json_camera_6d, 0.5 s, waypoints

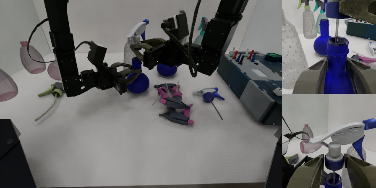R -9 -147 436, -76 -40 51, 64 -46 61, 32. L -15 -80 489, 83 -30 47, 55 49 -67, 28. Camera 310, -1 -80 -60
{"right": {"position": [-0.009, -0.147, 0.436], "rotation": [0.005, -0.793, -0.609, 0.645, -0.463, 0.608], "gripper": 0.032}, "left": {"position": [-0.015, -0.080, 0.489], "rotation": [0.027, -0.818, -0.575, 0.555, 0.490, -0.672], "gripper": 0.028}}

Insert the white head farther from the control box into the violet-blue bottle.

{"right": {"position": [-0.008, -0.131, 0.444], "rotation": [0.002, -0.793, -0.609, 0.644, -0.464, 0.607], "gripper": 0.000}, "left": {"position": [-0.015, -0.080, 0.489], "rotation": [0.029, -0.818, -0.574, 0.555, 0.491, -0.672], "gripper": 0.000}}
